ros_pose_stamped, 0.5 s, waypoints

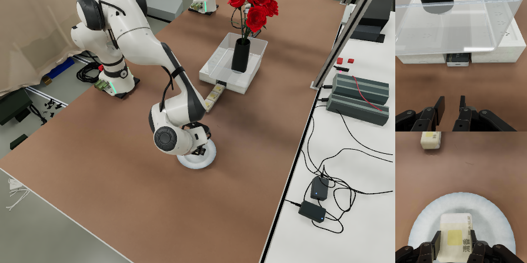R 589 -726 67, -3 51 -86, 100 2 -2, 46. L 491 142 73, 1 -65 -76, -100 -2 1, 27. Camera 855 -1141 872, -30 50 -81, 87 49 -2
right_pose: {position: {x: 0.5888, y: -0.7258, z: 0.0669}, orientation: {x: -0.678, y: -0.685, z: -0.178, w: 0.199}}
right_gripper: {position: 0.0463}
left_pose: {position: {x: 0.4908, y: 0.1421, z: 0.0730}, orientation: {x: 0.672, y: -0.656, z: 0.243, w: 0.243}}
left_gripper: {position: 0.0275}

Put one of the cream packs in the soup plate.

right_pose: {position: {x: 0.5953, y: -0.7304, z: 0.0408}, orientation: {x: -0.676, y: -0.689, z: -0.179, w: 0.190}}
right_gripper: {position: 0.0470}
left_pose: {position: {x: 0.4908, y: 0.1418, z: 0.0730}, orientation: {x: 0.672, y: -0.656, z: 0.243, w: 0.244}}
left_gripper: {position: 0.0283}
